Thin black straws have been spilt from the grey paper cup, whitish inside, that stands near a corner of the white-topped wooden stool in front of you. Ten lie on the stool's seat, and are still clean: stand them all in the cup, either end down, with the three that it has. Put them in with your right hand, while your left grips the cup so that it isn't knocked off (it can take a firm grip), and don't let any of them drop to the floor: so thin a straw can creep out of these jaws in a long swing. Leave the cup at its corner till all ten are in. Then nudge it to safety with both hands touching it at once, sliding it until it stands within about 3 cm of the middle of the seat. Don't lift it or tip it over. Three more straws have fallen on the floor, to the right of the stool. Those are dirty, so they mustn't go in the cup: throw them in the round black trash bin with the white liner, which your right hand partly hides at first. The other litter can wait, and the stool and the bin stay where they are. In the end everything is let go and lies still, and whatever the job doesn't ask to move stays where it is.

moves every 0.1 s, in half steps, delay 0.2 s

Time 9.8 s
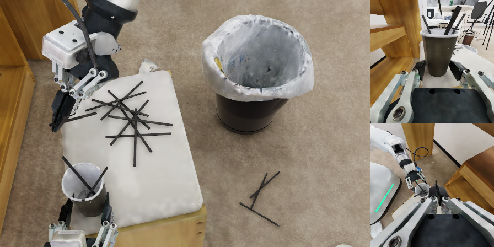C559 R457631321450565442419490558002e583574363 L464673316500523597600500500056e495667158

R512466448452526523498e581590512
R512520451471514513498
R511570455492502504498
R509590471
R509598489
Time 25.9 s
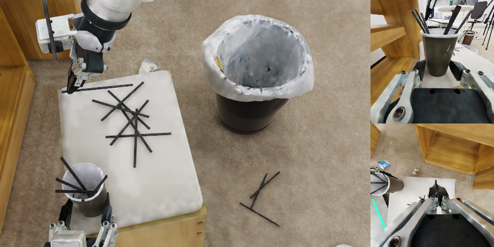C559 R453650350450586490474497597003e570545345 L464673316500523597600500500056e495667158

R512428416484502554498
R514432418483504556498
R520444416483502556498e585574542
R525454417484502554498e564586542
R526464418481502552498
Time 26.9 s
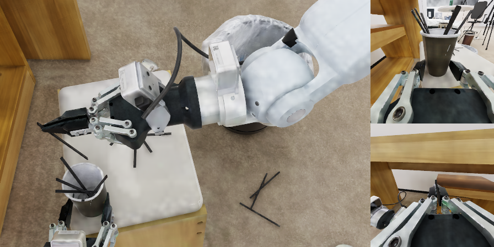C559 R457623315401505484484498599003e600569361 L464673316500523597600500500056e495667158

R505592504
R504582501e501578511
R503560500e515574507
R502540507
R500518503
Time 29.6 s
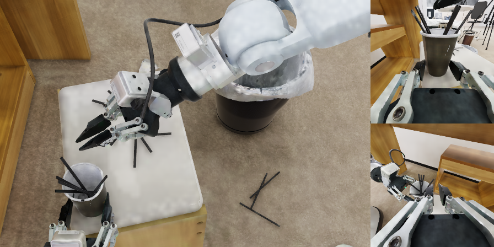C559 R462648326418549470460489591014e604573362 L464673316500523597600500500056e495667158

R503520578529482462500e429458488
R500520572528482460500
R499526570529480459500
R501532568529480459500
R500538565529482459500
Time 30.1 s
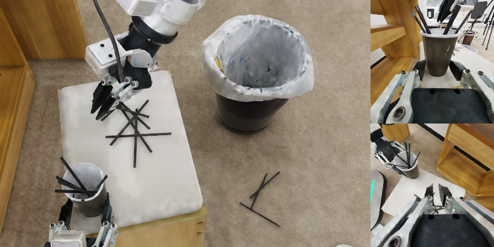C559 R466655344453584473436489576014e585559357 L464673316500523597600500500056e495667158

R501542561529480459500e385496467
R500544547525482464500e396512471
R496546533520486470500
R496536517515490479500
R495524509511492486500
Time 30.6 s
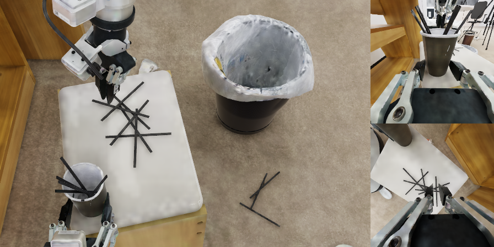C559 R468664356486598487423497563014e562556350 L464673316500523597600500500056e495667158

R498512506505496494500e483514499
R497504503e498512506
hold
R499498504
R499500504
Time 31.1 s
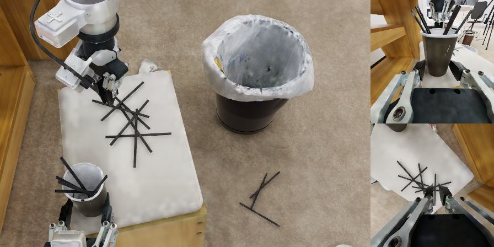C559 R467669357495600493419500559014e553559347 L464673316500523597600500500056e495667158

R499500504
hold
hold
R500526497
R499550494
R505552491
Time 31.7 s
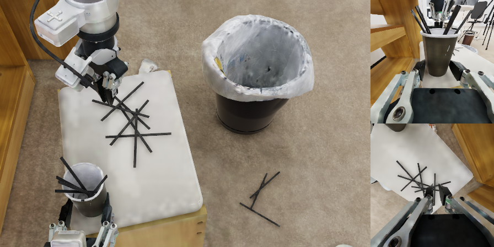C559 R467669358494600493420499560014e553560347 L464673316500523597600500500056e495667158

R505538494e500532516
R501520496e504526514
R499510492
R498502496500500500486
R501500498501500498486
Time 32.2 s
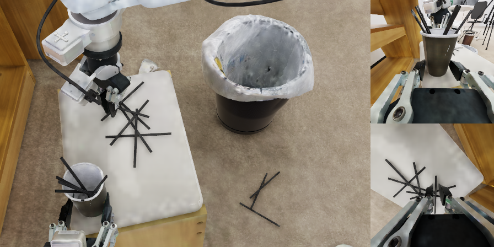C559 R467678357494600493420500559014e552565350 L464673316500523597600500500056e495667158

R501500498500500500493
hold
hold
hold
R498490499
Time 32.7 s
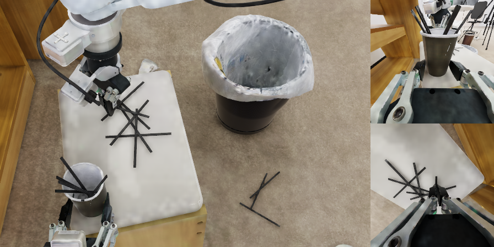C559 R467678357495600493420500560003e552565350 L464673316500523597600500500056e495667158

R498480499
R498456499
R498438499e516482500
R497448503e514488501
R497466500
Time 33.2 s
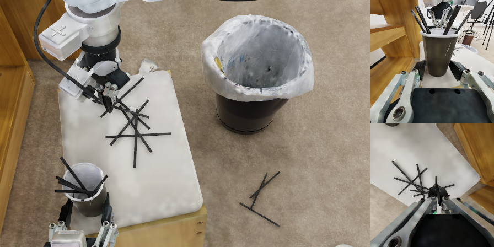C559 R468672356495600493420500559003e553563349 L464673316500523597600500500056e495667158

R499486502
R499494502
hold
hold
R497484495496502505498
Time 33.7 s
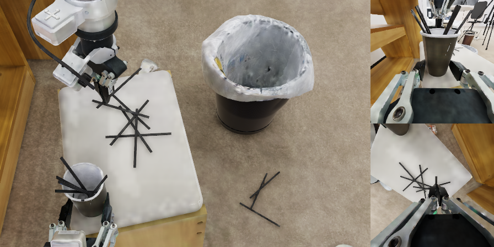C559 R467667356494600493420500559003e556561350 L464673316500523597600500500056e495667158

R493470486492506509498
R484444466482512522498
R478428445474514531498
R476414431468518539498
R476406416463520545498
R483408414460520548498
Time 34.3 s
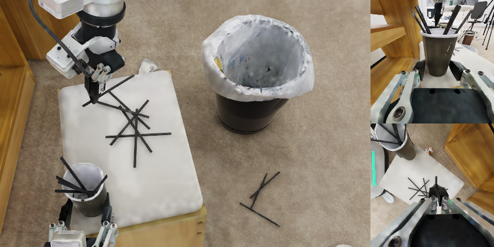C559 R463655348476595480426495567003e568561354 L464673316500523597600500500056e495667158

R490416414460520548498
R499428413460520545498
R501432410460520545498e600562518
R505446413461518543498e586570512
R510458415463516542498
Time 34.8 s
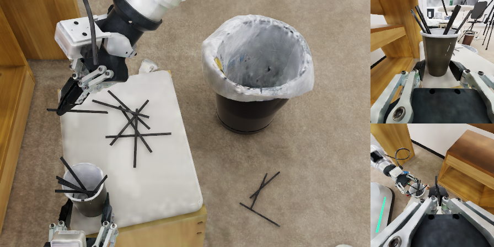C559 R457631327433564461445493583003e595572362 L464673316500523597600500500056e495667158

R509512427474510525498
R507560435487504510498
R505588463495502503498
R510604482
R510596498e495558506
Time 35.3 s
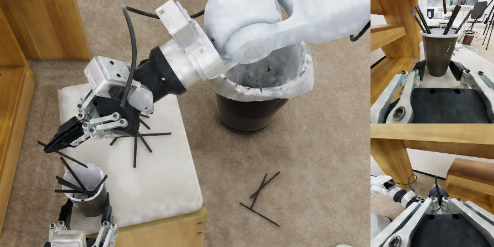C559 R457631311415535459456498590003e607586365 L464673316500523597600500500056e495667158

R507584501e496556505
R502556504
R502538504
R499518502
R500508500
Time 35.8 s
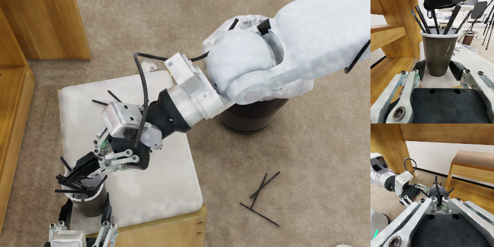C559 R458650310416535459456499590003e605597366 L464673316500523597600500500056e495667158

hold
hold
R500502500500500500514
R500502500500500500512
R500502500500500500509
hold
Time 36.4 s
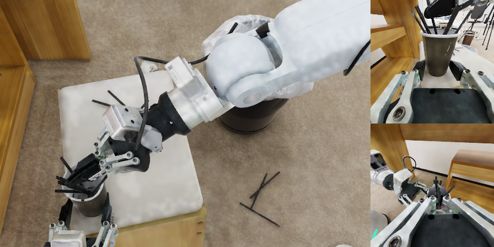C559 R458651310416535459456499590008e605597366 L464673316500523597600500500056e495667158

hold
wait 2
R499492507499504494500
R500484516500508490500
R503468534501514483500
R508464553500522474500
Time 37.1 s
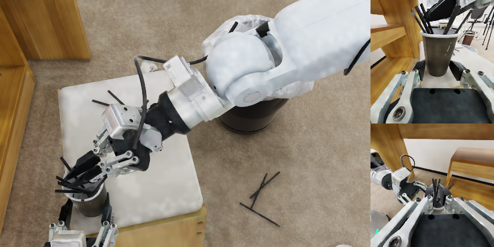C559 R458651311416537460458501591013e605596365 L464673316500523597600500500056e495667158

R510472576503528468500
R513486588505532463500
R512504595505534463500
R510514591505534463500
R511530587503534461500
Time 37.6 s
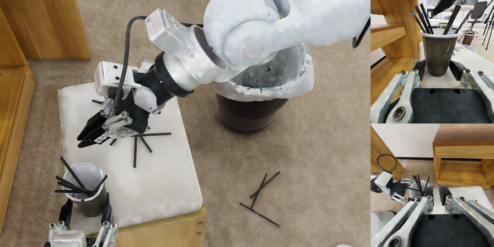C559 R462649329424562481483510598013e605586365 L464673316500523597600500500056e495667158

R510532586503532461500
R511544584505534460500e418402479
R508546587506534458500
R509546577507530464500
R505544572508526468500
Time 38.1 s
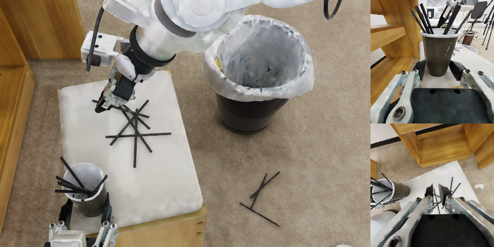C559 R466660350450586501519509598013e591572362 L464673316500523597600500500056e495667158

R503536544504518477500e410436452
R497522529506512484500e431456461
R499508517504506493500
R498502506
hold
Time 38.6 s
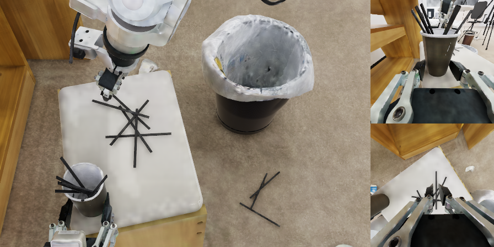C559 R466669361471595511537500593013e570556353 L464673316500523597600500500056e495667158

hold
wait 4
R493522502
R485546506
R489550501
R493536499e471502491
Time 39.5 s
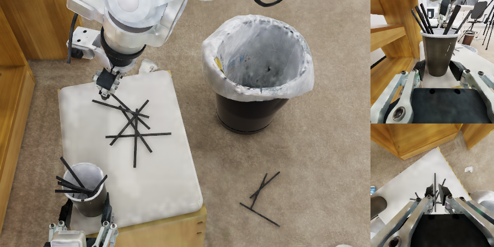C559 R465671362471595512537500593013e568557353 L464673316500523597600500500056e495667158

R494522501e476490485
R499514504
R500506503
R501506498
R501506498500500500486
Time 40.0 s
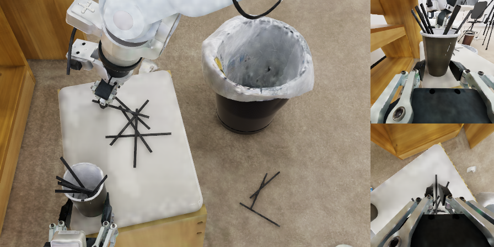C559 R464678363471595512537500593013e563558352 L464673316500523597600500500056e495667158

R501506498500500500486
R503504497498500499494
R501504496
R501504496
R500504497
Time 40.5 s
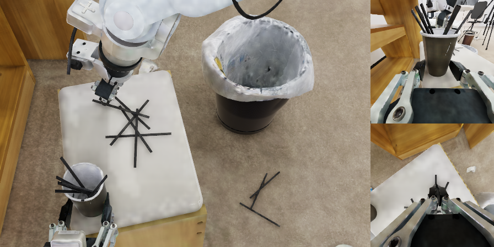C559 R464678363471595512537500593002e563558352 L464673316500523597600500500056e495667158

R501490498
R503478497
R500452500
R495430503e513454477
R493440505e509458476
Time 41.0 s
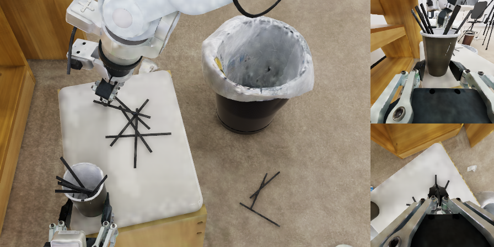C559 R464676362472595511537500593002e563557351 L464673316500523597600500500056e495667158

R496460507
R501482506
R497490503
R499494502
R499494502
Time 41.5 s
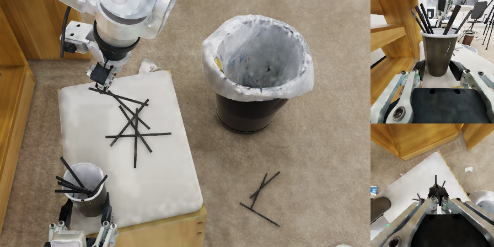C559 R464667362472595511537500593002e565551348 L464673316500523597600500500056e495667158

R497494503
R497494503
R499496502
R499496502
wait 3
R498488496502496507498
R495476491503494513498
R489458470502492525498
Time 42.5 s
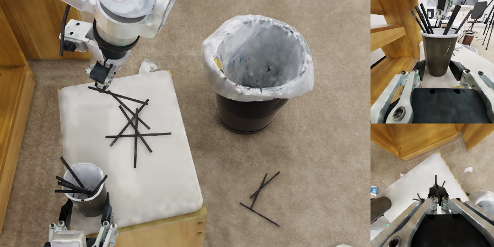C559 R463666363470595512537500593002e567550348 L464673316500523597600500500056e495667158

R483444455502488535498e570474501
R488432433503482544498e587480505
R490426427506480549498
R495432415504480552498
R496434414504478552498
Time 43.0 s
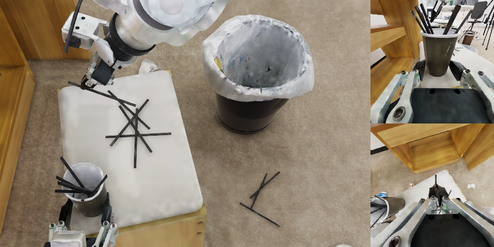C559 R458652354442580511525505597002e581547350 L464673316500523597600500500056e495667158

R503440414502478551498
R505444416502480551498e566564534
R512456416500480550498e550574536
R512458416499480551498
R514466421500482550498
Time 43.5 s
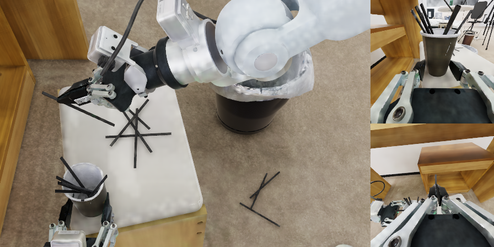C559 R456633334409542500503506600002e600557356 L464673316500523597600500500056e495667158

R515476422502482548498
R510506428501484537498e478590533
R505534434500488526498e470606533
R504564467497496513498
R505594491
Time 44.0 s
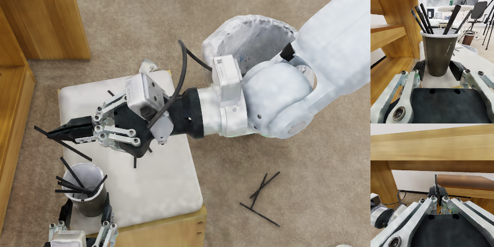C559 R458625314401500484484499599002e599574363 L464673316500523597600500500056e495667158

R506592502e507596511
R506580502e525602508
R505550509
R503534505
R502514501e513530497
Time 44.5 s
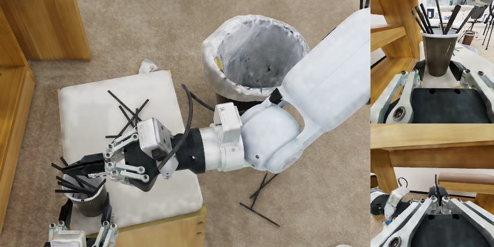C559 R459643311402497483483499598002e597595366 L464673316500523597600500500056e495667158

R500506500e514524499
hold
hold
hold
hold
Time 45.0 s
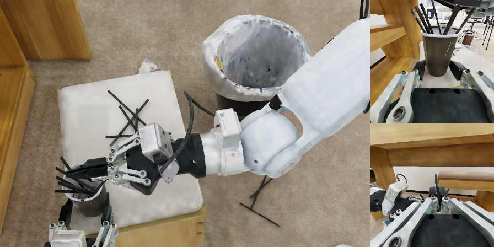C559 R459646312401497483483499599002e599601366 L464673316500523597600500500056e495667158

R500500500500500500514
R500500500500500500512
R500500500500500500509
hold
hold
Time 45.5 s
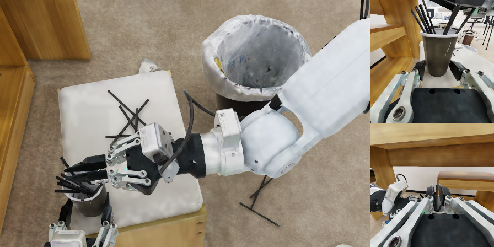C559 R459646312401497483483500599012e599601366 L464673316500523597600500500056e495667158

hold
hold
R503496503503496497500
R503490505508492494500
R507478516516484490500
R513472521521476484500e555450491
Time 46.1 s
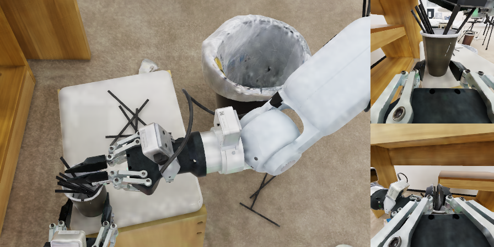C559 R460646312402499481481498598013e601599366 L464673316500523597600500500056e495667158

R517472542529472480500e561444486
R521472553532470480500
R518486559533470478500
R520498558535468477500
R519512552536468475500
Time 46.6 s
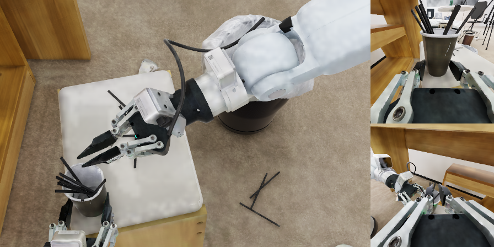C559 R465644317413524458454484587013e610586364 L464673316500523597600500500056e495667158

R516518550535468477500
R514524543533466476500
R514530543534466474500
R513532537534466474500e427472497
R513534534534466474500e423478496
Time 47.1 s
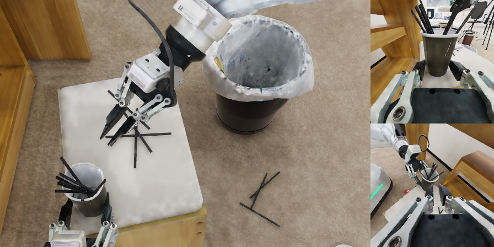C559 R472649327438557445424476561013e602573362 L464673316500523597600500500056e495667158

R510534529533464476500
R510536526533464476500
R510540526533464476500
R511542525532464474500
R507538516528470476500
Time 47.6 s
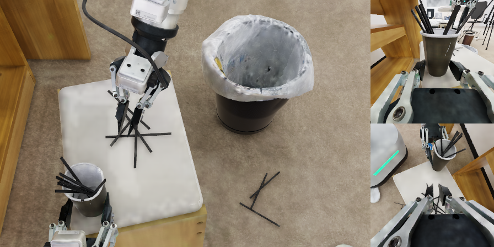C559 R477660336473584453405484525013e582566360 L464673316500523597600500500056e495667158

R505534509527472480500
R505526504519480487500
R500518497510486490500
R500508500507494495500
R498504499
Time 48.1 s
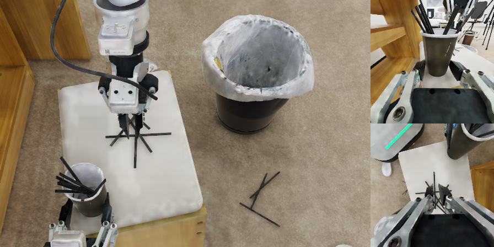C559 R480668339498595469400498500013e564563355 L464673316500523597600500500056e495667158

hold
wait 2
R503522490
R505544481
R509546479
R506534484
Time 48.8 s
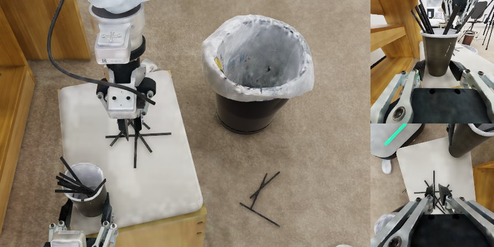C559 R479671338499596471400499499013e562563354 L464673316500523597600500500056e495667158

R502520491
R502514494
R501512496
R501510496
R501508498
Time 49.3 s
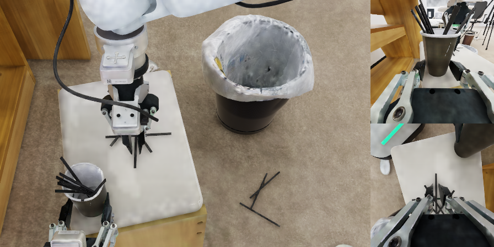C559 R480678336500596471400499498013e561566354 L464673316500523597600500500056e495667158

R501506498
R501506498498498499486
R501506498498498499486
R503506497498500499494
R501504498
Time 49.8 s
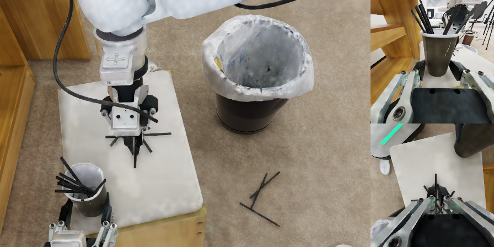C559 R480678336500596470400499498005e560566354 L464673316500523597600500500056e495667158

R501504498
R501504498
R501490498
R501478498
R500452500
R497432500
R494442501
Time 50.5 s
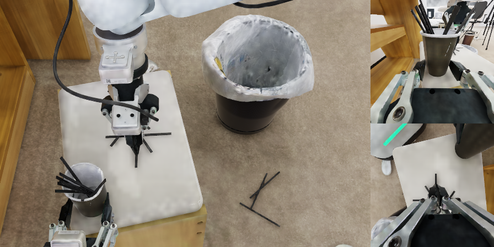C559 R481676336501595470400501498003e561565354 L464673316500523597600500500056e495667158

R494462501
R500482500
R499490502
R498494499
R498496499
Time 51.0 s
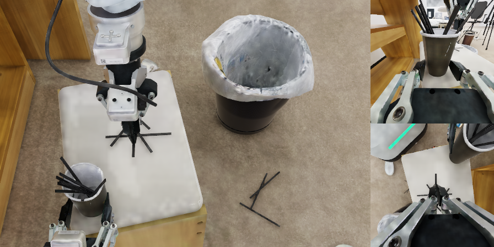C559 R481667336501595470400500498003e563561353 L464673316500523597600500500056e495667158

R498496499
R498494499
R498496499
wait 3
R499488502496502502498
R496476502492506504498
R485454496482512509498
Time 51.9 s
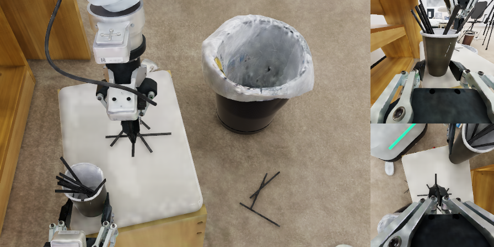C559 R480666335500595469400500498003e564561353 L464673316500523597600500500056e495667158

R477440487471518513498
R469430477463522516498
R467430468459526518498
R468434463458526517498
R471438463458526517498
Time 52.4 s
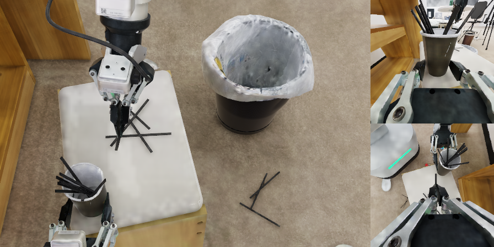C559 R475652330485584448401491513003e572564357 L464673316500523597600500500056e495667158

R472444464458526517498
R475448464456524518498
R478454467455524517498
R481458466456524516498
R483464468456524516498
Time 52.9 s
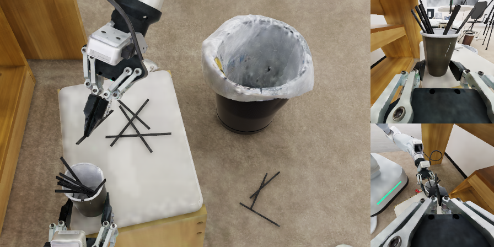C559 R467635321458554427410486541003e584573362 L464673316500523597600500500056e495667158

R486466467456524516498
R490476468456524516498
R491480467455524517498
R494512464464518512498e523572506
R495540459476510506498e506568505
